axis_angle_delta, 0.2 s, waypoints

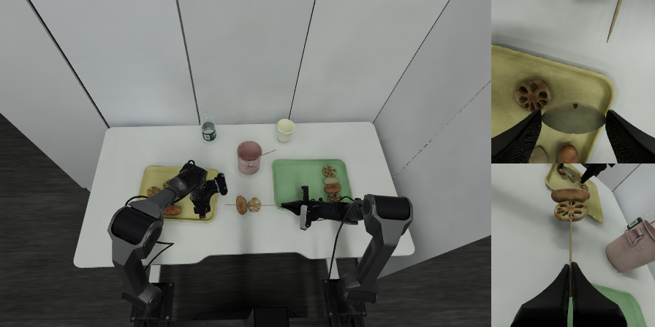R 294 -135 66, 31 86 -40, 81 -2 59, 1. L 309 161 64, 2 0 -100, -99 -16 -2, 68. Camera -96 30 1034, 50 -2 -86, -2 -100 2

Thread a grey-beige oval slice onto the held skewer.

right position: 0.0 0.0 0.0; rotation: 0.31 0.43 -0.85 0.1; gripper: 0.0
left position: -0.3 -1.1 0.2; rotation: -0.02 -0.17 -0.99 6.8; gripper: 6.6
